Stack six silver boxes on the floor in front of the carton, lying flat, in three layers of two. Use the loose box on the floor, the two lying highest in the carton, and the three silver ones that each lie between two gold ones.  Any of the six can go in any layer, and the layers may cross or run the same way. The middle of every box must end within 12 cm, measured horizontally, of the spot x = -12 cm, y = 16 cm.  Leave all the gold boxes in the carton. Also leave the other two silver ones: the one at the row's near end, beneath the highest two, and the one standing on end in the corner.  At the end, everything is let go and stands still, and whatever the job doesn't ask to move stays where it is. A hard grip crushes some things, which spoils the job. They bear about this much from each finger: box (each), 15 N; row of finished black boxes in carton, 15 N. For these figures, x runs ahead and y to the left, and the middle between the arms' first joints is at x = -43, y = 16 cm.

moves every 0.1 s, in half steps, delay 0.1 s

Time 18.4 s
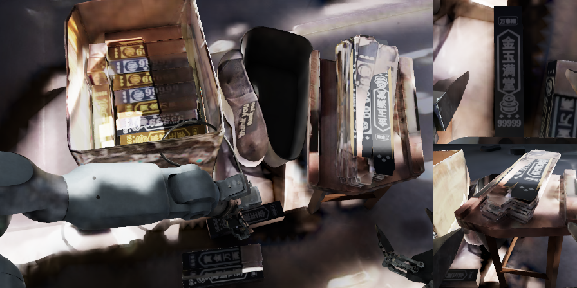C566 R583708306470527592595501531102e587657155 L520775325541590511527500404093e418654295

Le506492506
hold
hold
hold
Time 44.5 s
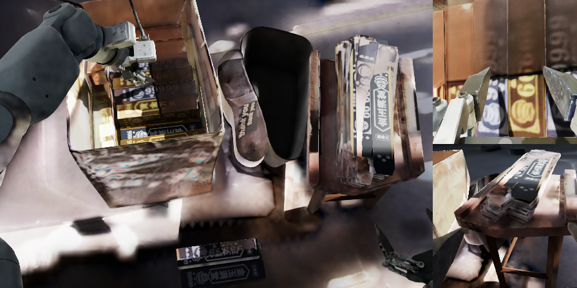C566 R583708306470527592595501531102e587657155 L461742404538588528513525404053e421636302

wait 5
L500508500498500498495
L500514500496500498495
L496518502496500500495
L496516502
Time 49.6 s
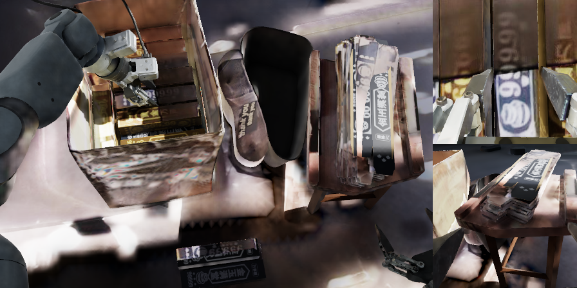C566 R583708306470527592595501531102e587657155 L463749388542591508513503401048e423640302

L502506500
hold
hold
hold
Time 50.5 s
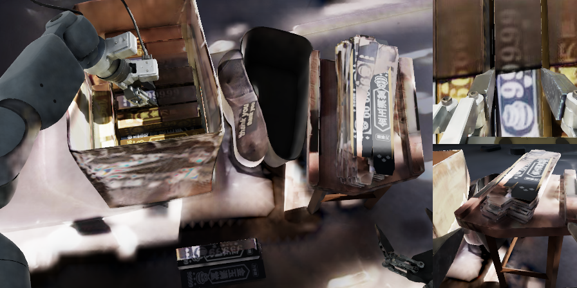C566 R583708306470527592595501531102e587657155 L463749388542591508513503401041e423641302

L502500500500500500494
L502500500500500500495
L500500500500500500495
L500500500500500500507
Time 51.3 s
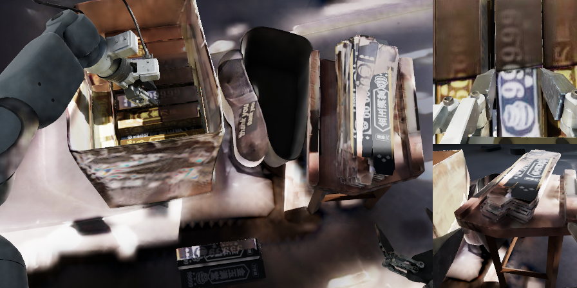C566 R583708306470527592595501531102e587657155 L464744388542591508513502401041e420637301

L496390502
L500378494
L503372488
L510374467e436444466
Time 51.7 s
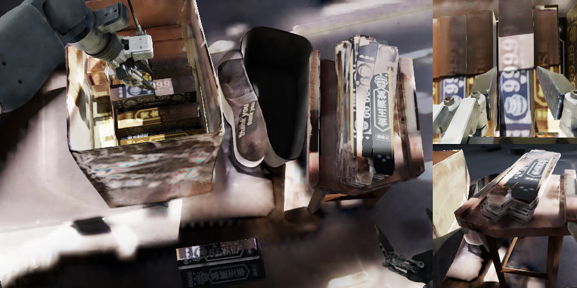C566 R583708306470527592595501531102e587657155 L463721387541591508514502401039e409623298

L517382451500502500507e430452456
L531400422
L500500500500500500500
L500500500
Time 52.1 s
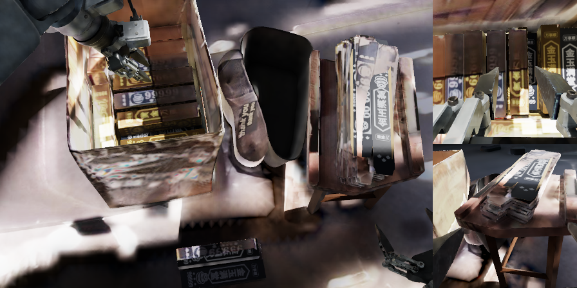C566 R583708306470527592595501531102e587657155 L466705380542590508513503401036e400615292

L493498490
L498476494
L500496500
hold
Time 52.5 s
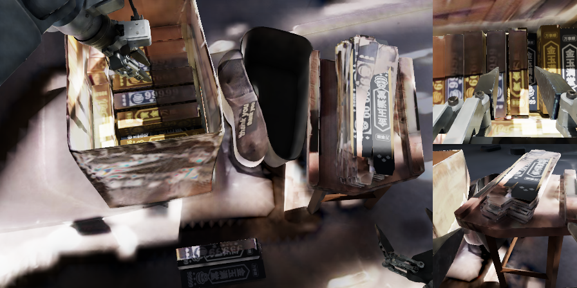C566 R583708306470527592595501531102e587657155 L465705379541591508514502401036e400615292

hold
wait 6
L497528510500500500514
L497556522502500498511
L494588532500500500507
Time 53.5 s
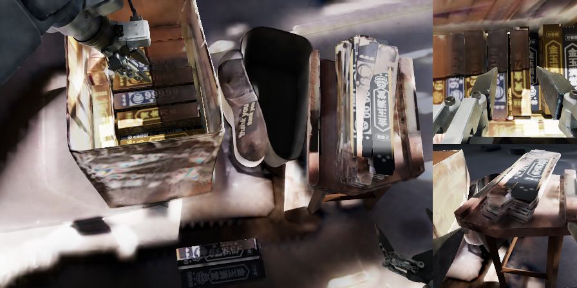C566 R583708306470527592595501531102e587657155 L465709381541591508514503401046e403618294

L492600538
L490608535500500500500
L486612529e553582519
L487600519e545576513
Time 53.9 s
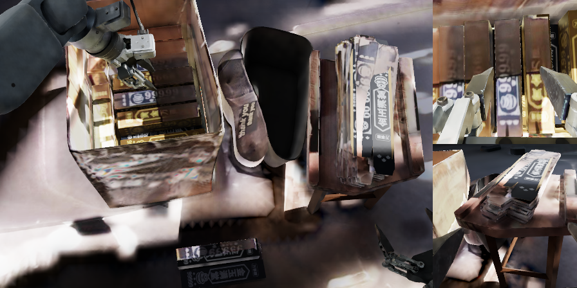C566 R583708306470527592595501531102e587657155 L464730387541591508512503401047e412630299

L499584510
L500558508
L496546504
L496522504
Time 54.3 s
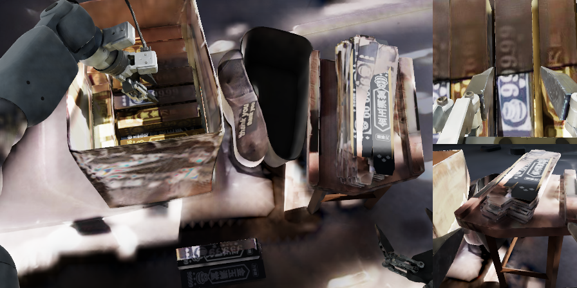C566 R583708306470527592595501531102e587657155 L464743388542590508513502401047e418640300

L498508502
L502500504
L502498504
hold
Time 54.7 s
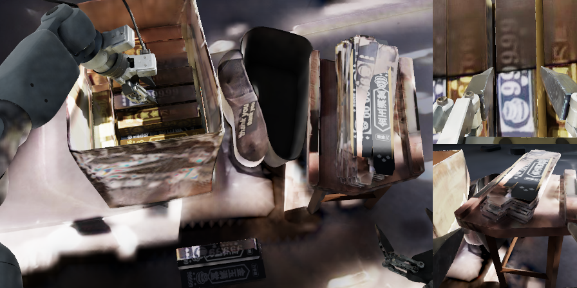C566 R583708306470527592595501531102e587657155 L463744388542591508514502401047e419641300

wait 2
L502504502
L502506504
L502508502
L498508498
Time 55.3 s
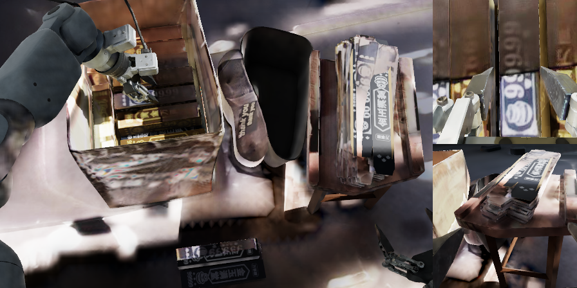C566 R583708306470527592595501531102e587657155 L464745389542590508514503401047e421641301

L498508498
L500508498
L500508496
L500508496
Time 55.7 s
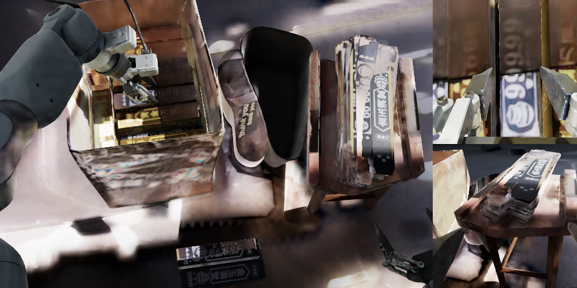C566 R583708306470527592595501531102e587657155 L464746389542591508514503401047e421642301

L500508496
L500508496
L500510496
L500512494
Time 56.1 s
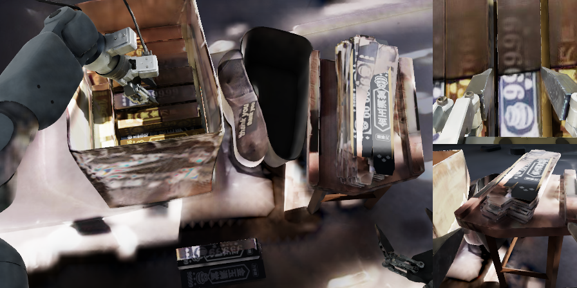C566 R583708306470527592595501531102e587657155 L464747389542590508514503401047e422643301

L500512496
L500512496
L500508498
L498506498
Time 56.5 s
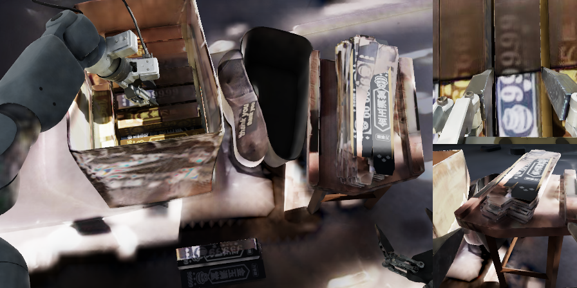C566 R583708306470527592595501531102e587657155 L464749389542590508514503401047e422644301

hold
hold
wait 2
L500502498500500500495
L500500498500500500495
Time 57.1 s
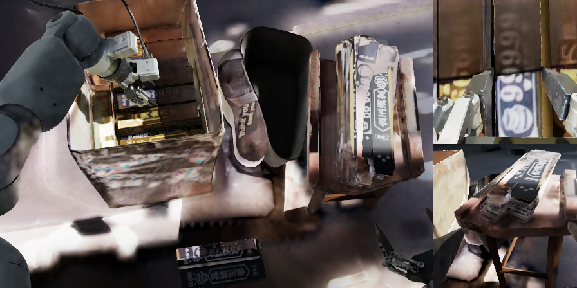C566 R583708306470527592595501531102e587657155 L464749389542590508514503401046e422644301

L500500498500500500494
L496500500500500500494
L498500502500500500494
L498500502500500500494
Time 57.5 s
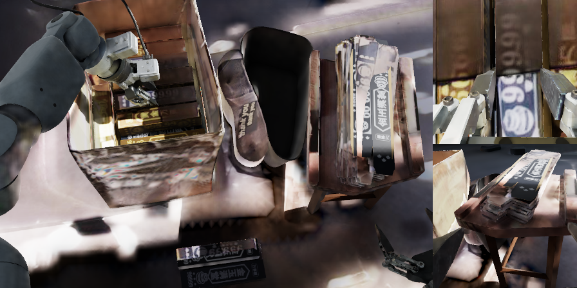C566 R583708306470527592595501531102e587657155 L463749388542590508514503401041e422644301

L502500500500500500495
L502500498500500500507
hold
hold
